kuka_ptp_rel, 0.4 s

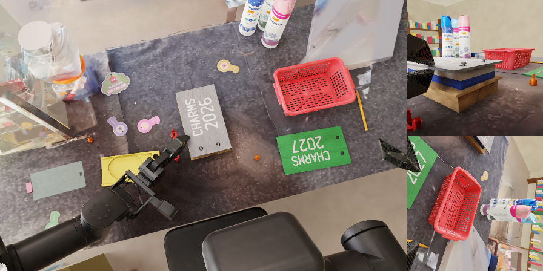R joints 22 -23 -71 -151 5 74 96, 269 -447 194, 77 30 -57, 37 -93 1, 95. L joints -87 70 -132 -130 -29 16 25, 397 51 61, 56 -81 -17, -10 14 -98, 6. Camera 166 54 931, 25 -6 -97, -25 -97 0

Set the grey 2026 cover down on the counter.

L: PTP_REL {A1 -1.18, A2 1.44, A3 0.36, A4 -1.64, A5 -0.04, A6 -0.40, A7 -1.42}
L: GRIP(0.0)
